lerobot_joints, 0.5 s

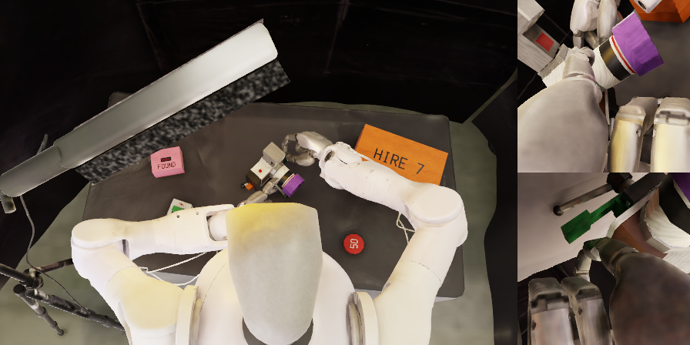R joints 85 -33 -31 76 -52 -20 5, 516 -31 85, -6 70 -71, -100 -5 4, 0, tips -31 -98 188, -31 -101 188, -18 -80 97, 2 -80 89, 20 -86 80. L joints 56 -47 -3 117 47 -41 20, 386 -10 115, 59 -81 0, -1 0 -100, 75, tips -51 62 199, -50 154 198, -16 78 99, 5 79 94, 23 83 83. Camera 9 25 1272, 34 2 -94, 3 -100 -1
{"right_j1.pos": 84.7, "right_j2.pos": -33.1, "right_j3.pos": -30.6, "right_j4.pos": 75.7, "right_j5.pos": -52.2, "right_j6.pos": -19.6, "right_j7.pos": 5.3, "right_grip.pos": 0, "right_thumb_x.pos": -31.3, "right_thumb_y.pos": -98.3, "right_thumb_z.pos": 188.4, "right_index_x.pos": -31.1, "right_index_y.pos": -100.8, "right_index_z.pos": 188.3, "right_middle_x.pos": -17.7, "right_middle_y.pos": -79.6, "right_middle_z.pos": 96.9, "right_ring_x.pos": 1.6, "right_ring_y.pos": -80.1, "right_ring_z.pos": 88.8, "right_little_x.pos": 20.3, "right_little_y.pos": -86.0, "right_little_z.pos": 79.8, "left_j1.pos": 55.6, "left_j2.pos": -47.3, "left_j3.pos": -2.6, "left_j4.pos": 116.6, "left_j5.pos": 47.4, "left_j6.pos": -40.9, "left_j7.pos": 20.1, "left_grip.pos": 79, "left_thumb_x.pos": -50.6, "left_thumb_y.pos": 61.9, "left_thumb_z.pos": 198.6, "left_index_x.pos": -49.7, "left_index_y.pos": 153.5, "left_index_z.pos": 198.0, "left_middle_x.pos": -16.3, "left_middle_y.pos": 77.8, "left_middle_z.pos": 99.1, "left_ring_x.pos": 4.6, "left_ring_y.pos": 79.4, "left_ring_z.pos": 94.0, "left_little_x.pos": 22.5, "left_little_y.pos": 83.5, "left_little_z.pos": 83.2}

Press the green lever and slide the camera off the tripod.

{"right_j1.pos": 83.7, "right_j2.pos": -32.5, "right_j3.pos": -30.7, "right_j4.pos": 75.2, "right_j5.pos": -52.4, "right_j6.pos": -20.4, "right_j7.pos": 5.4, "right_grip.pos": 0, "right_thumb_x.pos": -31.8, "right_thumb_y.pos": -97.4, "right_thumb_z.pos": 189.1, "right_index_x.pos": -31.3, "right_index_y.pos": -101.7, "right_index_z.pos": 188.8, "right_middle_x.pos": -17.7, "right_middle_y.pos": -79.6, "right_middle_z.pos": 96.9, "right_ring_x.pos": 1.6, "right_ring_y.pos": -80.1, "right_ring_z.pos": 88.8, "right_little_x.pos": 20.3, "right_little_y.pos": -86.0, "right_little_z.pos": 79.8, "left_j1.pos": 55.8, "left_j2.pos": -43.0, "left_j3.pos": -1.2, "left_j4.pos": 113.8, "left_j5.pos": 49.1, "left_j6.pos": -43.8, "left_j7.pos": 21.9, "left_grip.pos": 78, "left_thumb_x.pos": -50.6, "left_thumb_y.pos": 61.9, "left_thumb_z.pos": 198.6, "left_index_x.pos": -49.7, "left_index_y.pos": 153.5, "left_index_z.pos": 198.0, "left_middle_x.pos": -16.3, "left_middle_y.pos": 77.8, "left_middle_z.pos": 99.1, "left_ring_x.pos": 4.6, "left_ring_y.pos": 79.4, "left_ring_z.pos": 94.0, "left_little_x.pos": 22.5, "left_little_y.pos": 83.5, "left_little_z.pos": 83.2}
